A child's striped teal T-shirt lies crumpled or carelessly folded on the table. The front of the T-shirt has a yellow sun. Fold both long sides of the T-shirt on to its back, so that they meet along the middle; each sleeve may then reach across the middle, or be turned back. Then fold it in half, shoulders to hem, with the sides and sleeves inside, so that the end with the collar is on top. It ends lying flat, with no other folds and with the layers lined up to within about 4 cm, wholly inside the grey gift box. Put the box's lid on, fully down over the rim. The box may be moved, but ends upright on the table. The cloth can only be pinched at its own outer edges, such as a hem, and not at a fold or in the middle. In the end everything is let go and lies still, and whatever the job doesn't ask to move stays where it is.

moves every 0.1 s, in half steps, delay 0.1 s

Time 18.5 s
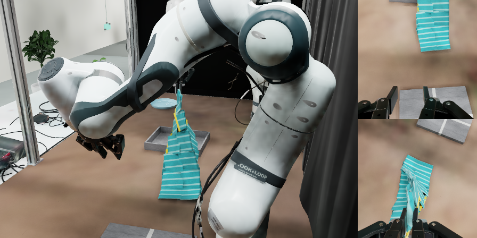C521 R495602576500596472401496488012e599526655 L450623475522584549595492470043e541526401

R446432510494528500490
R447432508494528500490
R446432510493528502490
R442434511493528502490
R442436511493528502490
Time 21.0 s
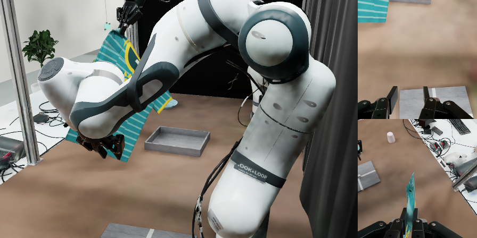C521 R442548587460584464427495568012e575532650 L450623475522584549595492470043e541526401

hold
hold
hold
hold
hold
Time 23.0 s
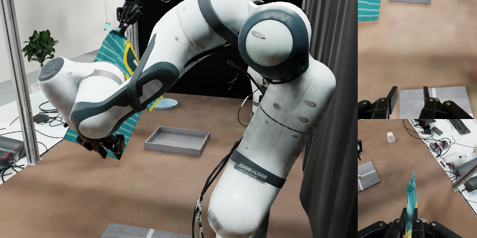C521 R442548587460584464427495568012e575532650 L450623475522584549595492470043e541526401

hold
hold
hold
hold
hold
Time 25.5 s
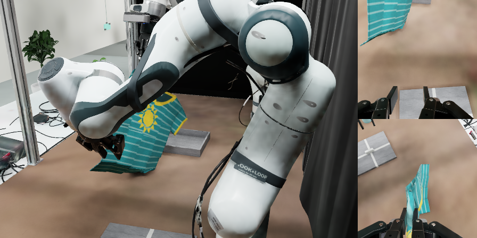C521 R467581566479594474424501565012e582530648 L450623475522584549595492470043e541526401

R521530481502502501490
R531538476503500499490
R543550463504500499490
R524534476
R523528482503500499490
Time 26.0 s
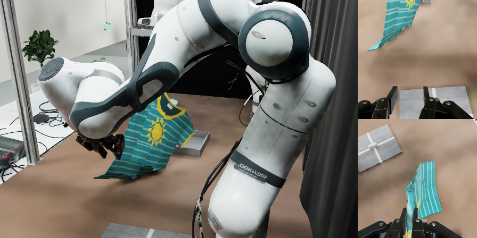C521 R475591559480595477424500565012e584530647 L450623475522584549595492470043e541526401

R529534476
R543550463503500497490
R525534474
R523528480
R527536475502500501490
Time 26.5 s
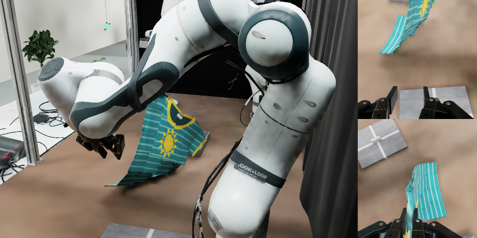C521 R482599554482596478424501565012e586530646 L450623475522584549595492470043e541526401

R543552463503498499490
R525532474
R519528479502500501490
R527536475503500499490
R542554461503500497490
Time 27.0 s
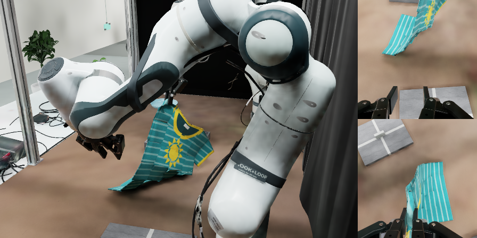C521 R492609546484597480424501564012e586530644 L450623475522584549595492470043e541526401

R521534473
R517530478502500501490
R528536473502498501490
R542554461504498499490
R523536474
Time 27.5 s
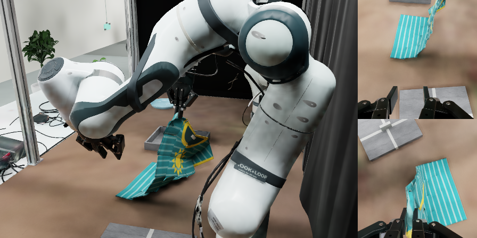C521 R499619540485597482423501564012e585531642 L450623475522584549595492470043e541526401

R517530478503500499490
R525536474503498499490
R539554462505498497490
R523538474
R517532478503498499490
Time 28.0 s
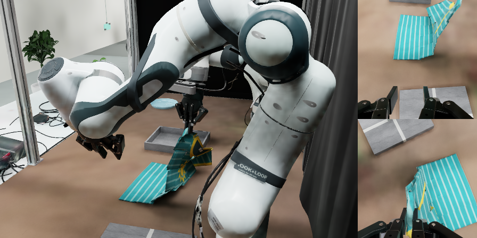C521 R508631532488598485423500563012e582533637 L450623475522584549595492470043e541526401

R524538476
R539556464503496497490
R523538474
R517532478503498499490
R523538474504498499490
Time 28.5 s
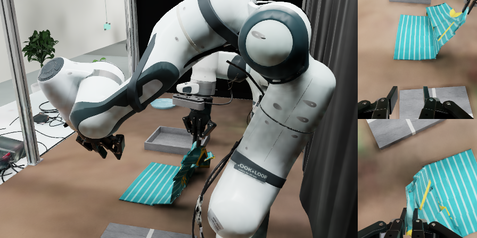C521 R514640527490599486421500562012e579536632 L450623475522584549595492470043e541526401

R539558464505498497490
R522538471
R516530478503498499490
R525536474505496497490
R539558462505496497490
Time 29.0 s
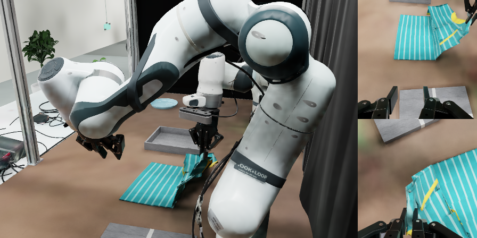C521 R523651520493599490420500560012e576539626 L450623475522584549595492470043e541526401

R521540473
R516532478501498498490
R522536476503498497490
R539556462506496496490
R524540472
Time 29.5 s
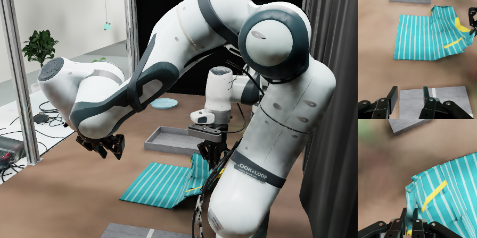C521 R531664513496600493418500558012e574545619 L450623475522584549595492470043e541526401

R516532478
R520538477503498499490
R536560465505496497490
R522542471
R513534479503496499490
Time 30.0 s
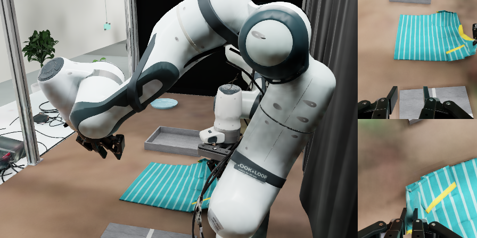C521 R538675507497600496417500556012e571553611 L450623475522584549595492470043e541526401

R519540479503494499490
R531560470505494497490
R519546474
R508526482503496499490
R510520488
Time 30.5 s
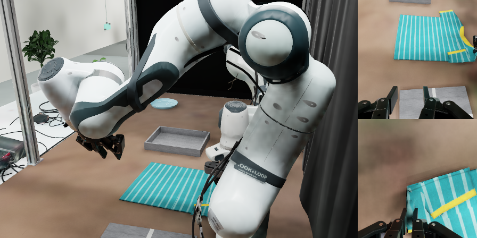C521 R543685503499600499415500553012e570560604 L450623475522584549595492470043e541526401

R516530484501496498490
R512528483
R506518487501498498490
R505512491
R507514492
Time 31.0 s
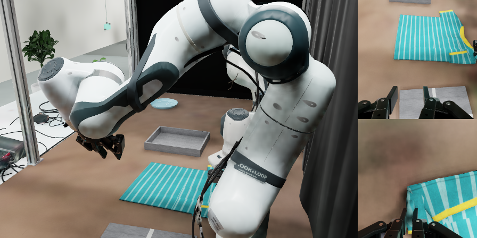C521 R546690500500600500414500551012e570564601 L450623475522584549595492470043e541526401

R506514489500498500490
R506514489
R506514489502498501490
R502508494
R499502496
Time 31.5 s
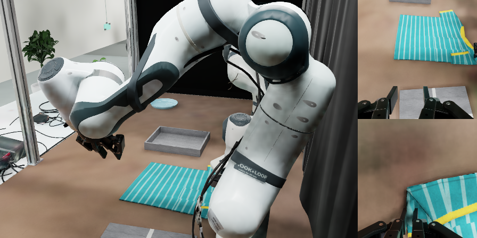C521 R548693499500600501413500550012e570567600 L450623475522584549595492470043e541526401

hold
hold
hold
R501500498500500500518
R501500498500500500518
R501502498500500500518
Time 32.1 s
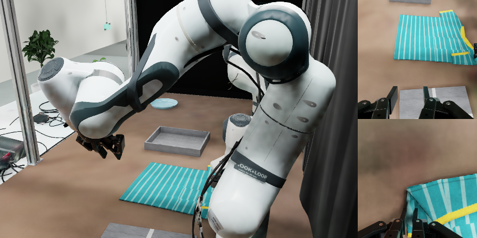C521 R548693498500600501413500550020e570567599 L450623475522584549595492470043e541526401

R500502500500500500509
hold
hold
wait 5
L520516509494484498500
L540530519489470494500
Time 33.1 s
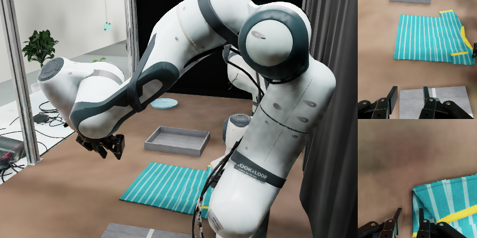C521 R548693498500600501413499550029e570566600 L451624475522584549596490475043e543526401

R496470507500502500500 L550532522490470497496
R494442513500504500500 L539522517492474498500
R494420519501506498500 L528520511492476498500
R500454515 L518514510496486499500
R492486533501508498500 L522514511496486499500
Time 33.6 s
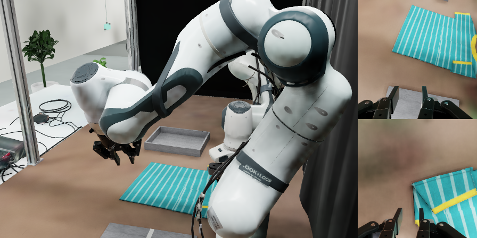C521 R546682500500600501415500552029e571560604 L460630479514588546599487496039e551528400

R481496553500514500500 L524516510495480496500
R472478569497520501500 L533522515490476497500
R485478546500512500500 L524514512494484498500
R490488543500512500500 L520512509496486499500
R483494547500516500500 L524516512495480496500
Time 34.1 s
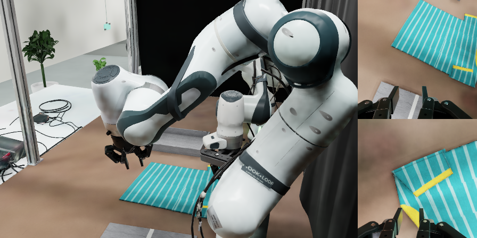C521 R542678512500600501422500562029e572552612 L465634482509590543598484513039e557529400

R470484568498520499500 L534524513492478498500
R483484547498512499500 L524514510494486500500
R487488542500512500500 L518512508494484498500
R484490550500516500500 L524516512495480496500
R472482569500520500500 L533524515492478498500
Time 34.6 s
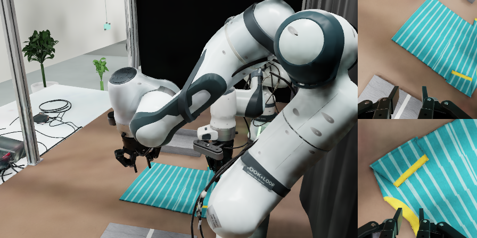C521 R536676527500600501433499574029e573545619 L472639485505592538593482532039e561531400

R481486546498512499500 L523516507496484501500
R489490541500512500500 L520514509494484498500
R484490550500516500500 L524516510493480496500
R471482571500520500500 L533524515490478497500
R482484544498512499500 L520514509496486501500
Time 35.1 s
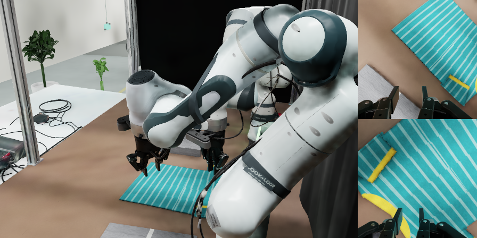C521 R529672542500600501445499584029e576539627 L479644488501595532586482549039e565532401

R488490538498512499504 L519514506496486499500
R483488547500516500500 L525518508495480496500e521510513
R471482571500520500500 L533524515490478497500e523510520
R483484545500512500500 L518514510494484500500
R489490541498512499500 L517512507494484498500
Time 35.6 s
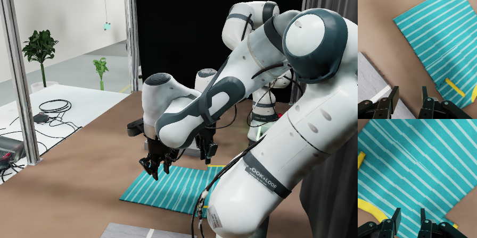C521 R525669553500600501456499590034e579535634 L485648490498596528578484561039e568534404

R482488549498516499500 L522518509495480496500
R469482570500520500500 L533524515490478497500
R482486544500512500500 L520514511494484498500
R488490536500512500500 L516514509494486498500
R484488550498516499500 L520518509495480496500
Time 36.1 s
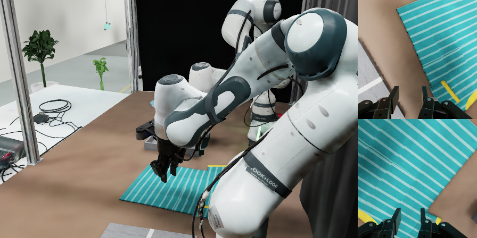C521 R520666566501600501469499595034e583531641 L491652493497598522565486574039e571535406

R471480571498520499500 L533526515491478495500
R483484545498512499500 L520514511494486498500
R488490536500510500500 L516514509494486498500e510508520
R483488547500516500500 L522518509493478496500
R471482571500520500500 L533524515490476497500
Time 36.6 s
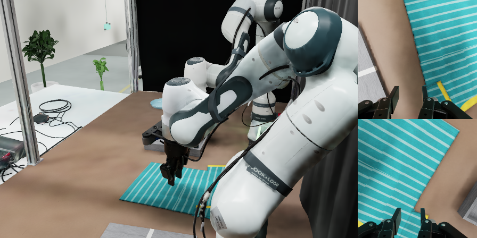C521 R515663578500600501482499598034e586529645 L497656495497599516553488584039e572536409

R483484547500512500500 L520514511494486498500
R488488536498512499500 L518516508494486498500
R483488547498516499500 L522520509493480496500
R471482571500520500500 L532524517491478495500
R483486545500512500500 L520514511494486498500
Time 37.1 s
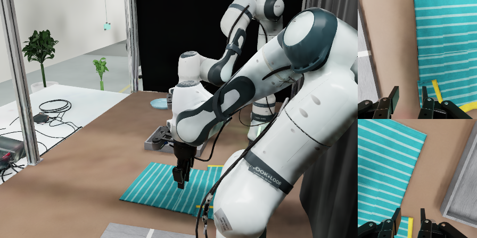C521 R508659595500600501499499600034e590528651 L505662498497600509535493593039e573537414

R488488536500512500505 L520516509494486498500
R482488549498516499505 L528524511492480498500
R473482571498518499500 L538530519491478495500
R484486543498510499500 L521518513495484496500
R487488534501512498500 L527524513496490499500
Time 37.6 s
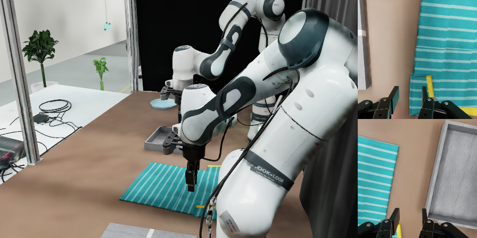C521 R503656607500600500511500599039e593527655 L511666501499600503521497598039e573538419

R481486546500518500500 L543536518496490499500
R472482567500518500500 L555542526496490499500
R483486545500512500500 L530528518498492499500
R491490527500508500500 L523522514
R487490527500510500500 L525524512
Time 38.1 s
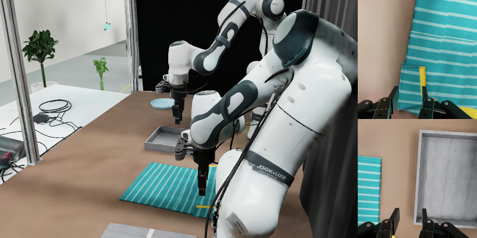C521 R499654618500600501524499597039e594526657 L520674505499600500514500599039e573539424

R485490535498510499500 L527524513
R490492526498508499500 L518518510
R493494515 L515514507
R494492513500504500500 L513512506
R495494515 L511512506
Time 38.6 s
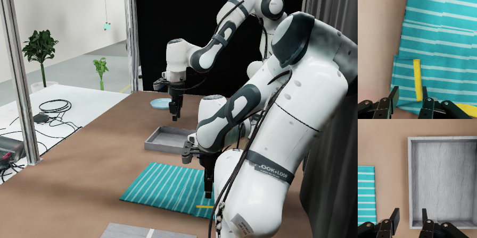C521 R495652625500600500531500595039e595526658 L526678508499600500514500599039e573540427

R496494513500504500500 L509510505
R494494513500504500500 L509510505
R494494513500506500500 L509510505
R497494510 L505508504
R499496504 L500504500
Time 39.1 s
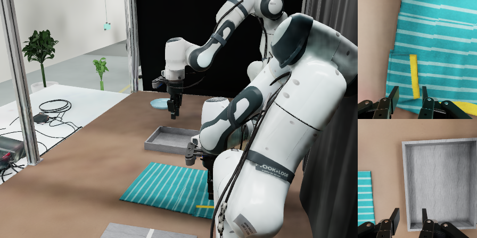C521 R494651628500600501534500594039e595526659 L528680509500600500514500599039e574541429

hold
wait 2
L497522503500494500500
L494536506498492499500
L491542510500492500500
L494528511
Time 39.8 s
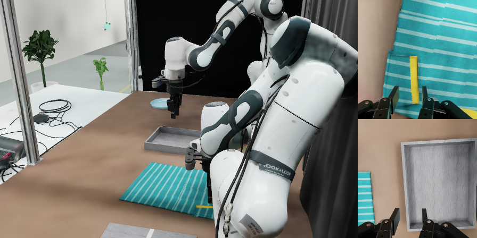C521 R494651628500600501534499594039e595526659 L527686510500600500509500600039e574543433

L501524504500498500500
L501520503
L499518504
L499516502
L499516502501498498500
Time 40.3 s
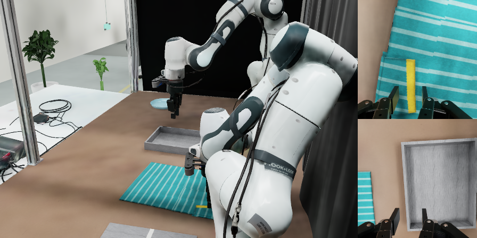C521 R494651628500600500534500594039e595526659 L527691510500600500508500600039e576546438

L499516504
L499514504
L499506502502500501461
L499502502502500501461
L500500500500500500464
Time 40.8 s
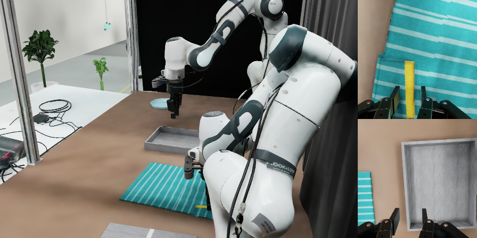C521 R494651628500600500534500594039e595526659 L527693511500600500507500600026e576547440

L500500500500500500474
L499502496498500499484
L499502497500500500488
L501502498500500500488
L501502498500500500488
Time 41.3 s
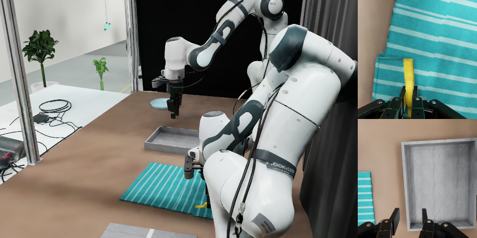C521 R494651628500600500534500594039e595526659 L527693511500600500507500600012e574545438

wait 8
L495466482501500492490
L492432466504500482490
L489426448511502472490
L491446443514502469490
L492476460510502482490
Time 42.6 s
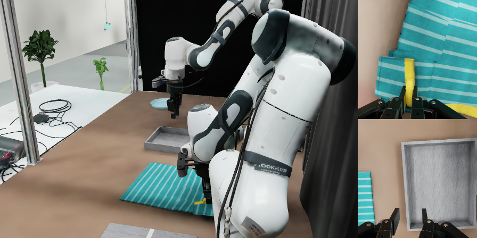C521 R494651628500600500534500594039e595526659 L525682501517598506506493600012e561535430

L495486463511502485490
L492494453519502481490
L489500455514502483490
L489512463514502490490
L494516473515502492490
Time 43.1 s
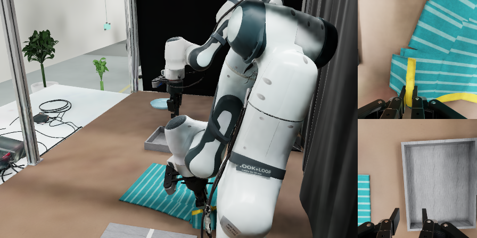C521 R494651628500600500534500594039e595526659 L523682491529595515507482598012e549529422

L493516468513498494520
L495506488505500497520
L503492518502500501520
L502496507500500500511
hold
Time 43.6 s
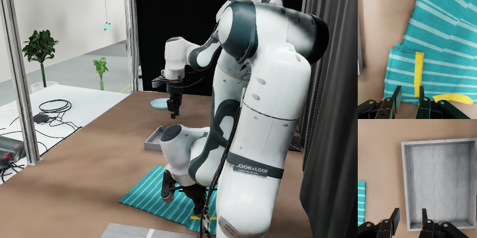C521 R494651628500600500534500594039e595526659 L522684487532592521506476597032e545528422

L499498504
L499498504
hold
hold
hold
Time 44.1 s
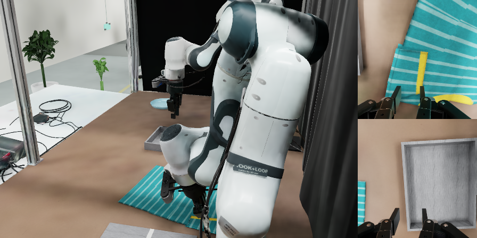C521 R494651628500600500534500594038e595526659 L522684487532592521506476597032e548529421

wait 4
L488462513
L473424525
L480432548
L498474560
L500500573
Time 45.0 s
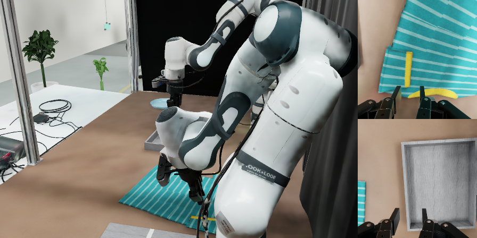C521 R494651628500600500534500594038e595526659 L519673496531593521507476597032e558531418

L490496545
L497494541
L503498551
L500492578
L496496547
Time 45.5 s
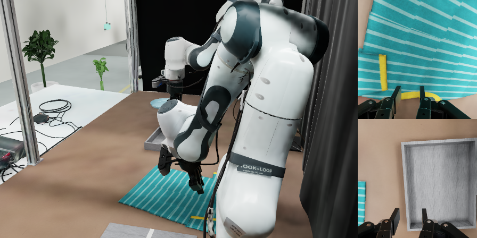C521 R494651628500600500534500594038e595526659 L518671512532592521506476597032e540529424

L495500541
L501500542496500505500
L504494554
L494500546
L497502528
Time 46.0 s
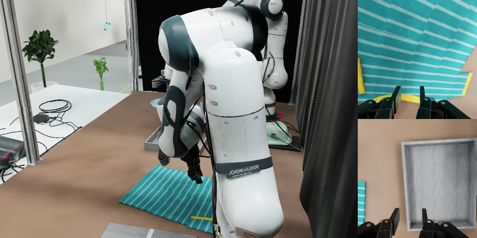C521 R494651628500600500534500594038e595526659 L518671521532593521506476597032e515530425

L507496551498504506500
L497504554496504505500
L499506575496504505500
L497504547
L495504542496504507500
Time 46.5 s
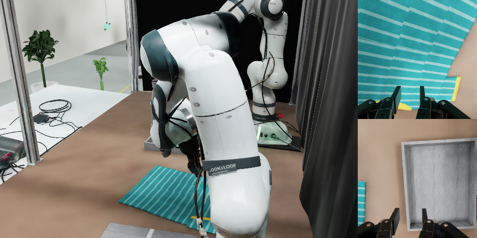C521 R494651628500600500534500594038e595526659 L518672536529594518510478597032e505536434

L498506552494506511500
L503510576494508511500
L499508548496504505500
L491512541495504509500
L494510553494508513500
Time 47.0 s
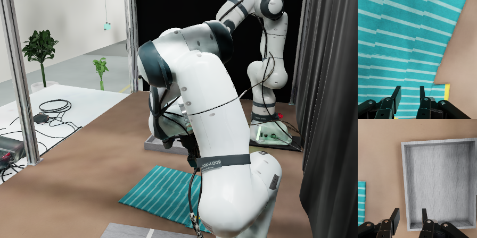C521 R494651628500600500534500594038e595526659 L517674548522597513516483597032e503543445

L507514578493510515500
L501512551495506509500
L490512543495504509506
L494508553494508513506
L502512572493510515500
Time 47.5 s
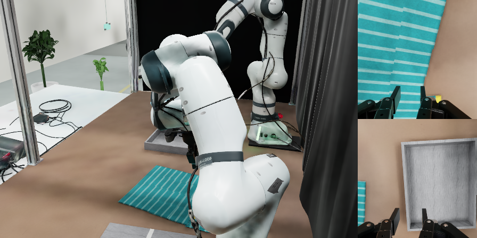C521 R494651628500600500534500594038e595526659 L517678562512599507525490596038e504550455

L505512550495506509500
L495506534496504507500
L492502531496504507500
L502502539496504507500
L505506531498504506500
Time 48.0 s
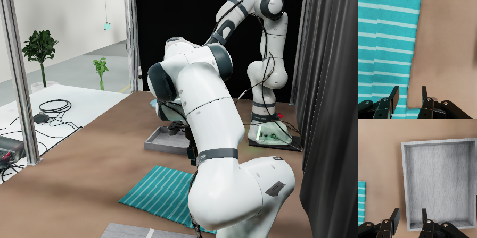C521 R494651628500600500534500594038e595526659 L518681573505600502531497595038e507559465

L497502522
L496498518499502502500
L501498517497502503500
L503500518
L503500518499502504500
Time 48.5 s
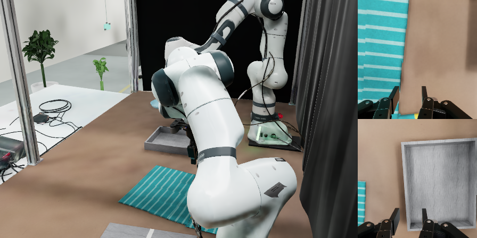C521 R494651628500600500534500594038e595526659 L517682578501600500533499595038e508563469

L499500516
L501498511
L503496505
L500494500
L500494500
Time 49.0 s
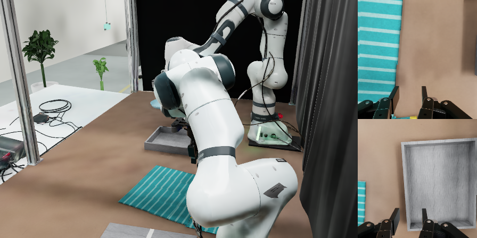C521 R494651628500600500534500594038e595526659 L517683580500600500533500594038e509565471

L502494501
hold
hold
hold
hold
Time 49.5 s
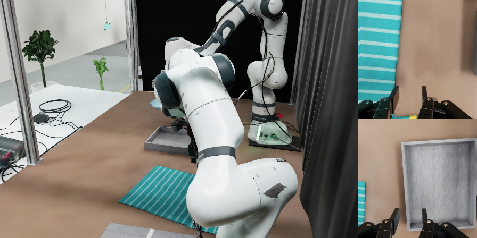C521 R494651628500600500534500594038e595526659 L517682580500600500533500594038e509564470

L507500479500506500500
L510500461500508500500
L512498457500508500500
L505498477
L505500485
L507502483502502501500
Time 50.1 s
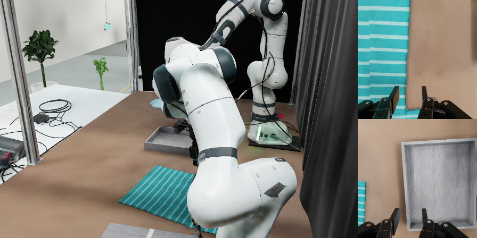C521 R494651628500600500534500594038e595526659 L519682572500600499538501592038e509559467

L506500481502504501500
L505498485
L502500488500502500500
L502502486
L504500487500504500500
